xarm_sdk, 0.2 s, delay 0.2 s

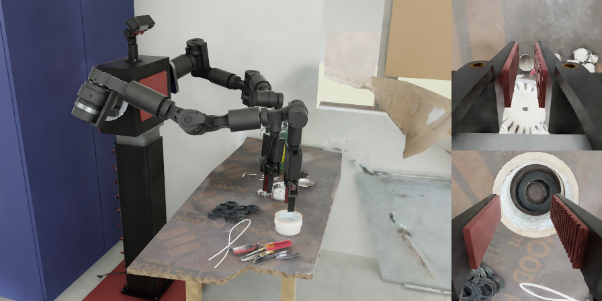R 634 -189 100, -4 11 -99, 40 -91 -11, 45. L 502 9 55, -7 -10 -99, -79 61 0, 14. Camera 939 -1676 849, -32 88 -34, 94 34 0
right.set_servo_cartesian([634.5, -188.5, 100.4, -173.4, -0.1, 23.7])
right.set_gripper_position(448)
left.set_servo_cartesian([502.0, 9.2, 55.4, -179.7, -6.9, -127.6])
left.set_gripper_position(143)

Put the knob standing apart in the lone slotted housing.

right.set_servo_cartesian([634.5, -188.6, 100.2, -173.5, -0.1, 23.8])
right.set_gripper_position(455)
left.set_servo_cartesian([503.1, 9.3, 81.4, -179.8, -7.1, -127.3])
left.set_gripper_position(65)
